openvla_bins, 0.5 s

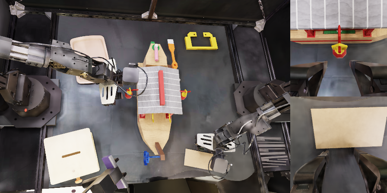R 242 217 881, -21 51 84, -97 -21 -11, 45. L -87 -20 778, 37 27 89, 2 95 -30, 38. Camera 861, 18 -31 -93

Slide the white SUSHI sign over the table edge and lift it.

128 148 120 122 138 161 224 129 128 127 128 129 128 184
